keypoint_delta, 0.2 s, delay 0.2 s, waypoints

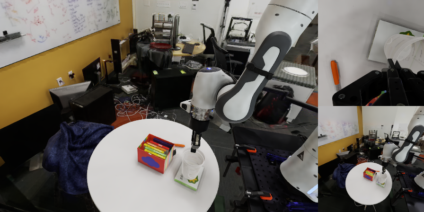R 170 553 480, -2 99 -13, -19 -13 -97, 3. Camera 668, 2 57 82, 100 -4 0

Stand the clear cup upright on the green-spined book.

R502502497500501499502502508
